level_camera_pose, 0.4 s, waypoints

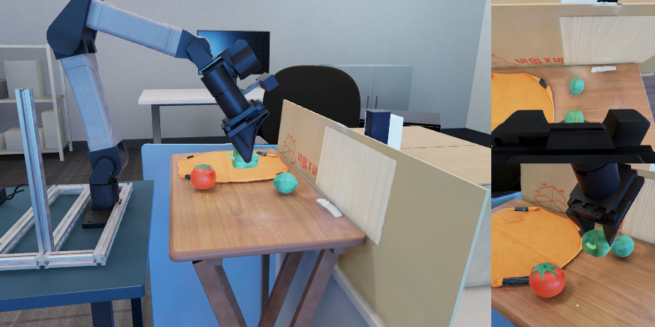R -1 231 866, 55 83 6, 14 -2 -99, 37. Camera 317, 0 28 96, 100 -1 0
R500558467555583506514498401037

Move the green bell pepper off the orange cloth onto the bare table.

R500558452559580511519500402023
